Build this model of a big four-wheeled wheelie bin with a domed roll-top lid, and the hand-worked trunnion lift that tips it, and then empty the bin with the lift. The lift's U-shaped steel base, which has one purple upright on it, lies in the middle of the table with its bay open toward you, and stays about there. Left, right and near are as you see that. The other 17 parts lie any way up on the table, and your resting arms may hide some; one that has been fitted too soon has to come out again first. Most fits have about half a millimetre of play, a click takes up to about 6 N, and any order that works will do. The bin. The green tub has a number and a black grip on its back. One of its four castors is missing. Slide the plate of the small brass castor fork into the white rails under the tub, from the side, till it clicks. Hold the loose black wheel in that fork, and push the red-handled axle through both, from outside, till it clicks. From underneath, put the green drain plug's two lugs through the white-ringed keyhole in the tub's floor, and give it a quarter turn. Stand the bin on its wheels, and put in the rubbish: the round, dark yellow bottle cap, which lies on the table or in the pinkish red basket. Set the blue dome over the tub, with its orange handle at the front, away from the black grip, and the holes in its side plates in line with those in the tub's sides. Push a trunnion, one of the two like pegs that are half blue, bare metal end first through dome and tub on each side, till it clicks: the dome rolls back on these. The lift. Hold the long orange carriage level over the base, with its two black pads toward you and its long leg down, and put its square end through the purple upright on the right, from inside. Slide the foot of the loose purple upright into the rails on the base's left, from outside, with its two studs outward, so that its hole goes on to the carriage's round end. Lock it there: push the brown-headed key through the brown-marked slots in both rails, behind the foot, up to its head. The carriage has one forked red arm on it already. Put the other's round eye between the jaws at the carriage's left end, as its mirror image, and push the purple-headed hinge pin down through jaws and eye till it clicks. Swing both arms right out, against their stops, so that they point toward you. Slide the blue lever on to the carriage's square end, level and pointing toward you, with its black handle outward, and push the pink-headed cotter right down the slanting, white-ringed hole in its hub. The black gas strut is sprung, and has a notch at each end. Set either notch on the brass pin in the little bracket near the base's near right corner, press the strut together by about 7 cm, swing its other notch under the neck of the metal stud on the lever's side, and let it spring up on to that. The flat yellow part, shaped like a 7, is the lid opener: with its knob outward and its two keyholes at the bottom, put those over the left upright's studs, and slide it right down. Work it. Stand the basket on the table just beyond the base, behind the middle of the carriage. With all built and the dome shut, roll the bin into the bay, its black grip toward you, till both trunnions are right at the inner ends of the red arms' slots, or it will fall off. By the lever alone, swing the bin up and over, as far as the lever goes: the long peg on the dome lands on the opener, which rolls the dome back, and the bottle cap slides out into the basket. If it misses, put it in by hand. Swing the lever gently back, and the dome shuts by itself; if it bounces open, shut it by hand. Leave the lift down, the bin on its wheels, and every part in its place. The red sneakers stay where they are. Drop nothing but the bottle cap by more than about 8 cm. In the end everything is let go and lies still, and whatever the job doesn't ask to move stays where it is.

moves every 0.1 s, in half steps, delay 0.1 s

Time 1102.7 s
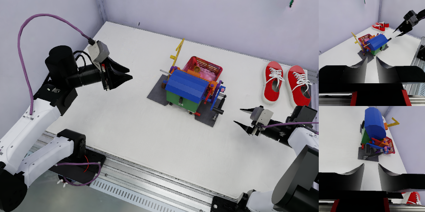C559 R573670344424521562547452574046 L478636367593507537537499407028

R501466502513498506500
R501468502511498507500
R500468500511498507500
R499470498509498507500
R499470498509498507500
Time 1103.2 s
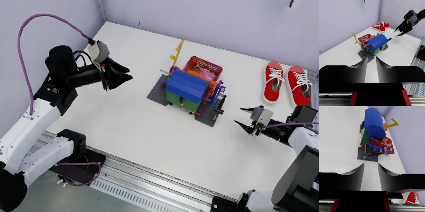C559 R573670344424521562546451574046 L478636367593507537537499407028

R499470498509498507500
R499470498509498507500
R499470498509498507500
R497472499508498505500
R498476501507498502500
R499484503
R499492503
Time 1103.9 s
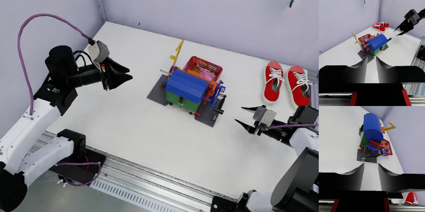C559 R573667344423516562547449572046 L478636367593507537537499407028

R501496502
R501496502
R501496502
R501496502
R501496502
hold
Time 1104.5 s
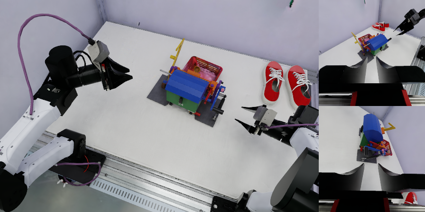C559 R573666344423516562548450572046 L478636367593507537537499407028

R501496502
R501496502
R501496502
R501496502
R501496502
R501496502
R501496502
R501496502
R501496502
R501496502
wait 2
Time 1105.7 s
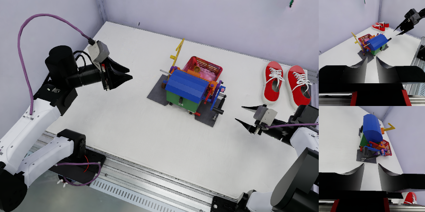C559 R573666344423516562547450572046 L478636367593507537537499407028

done
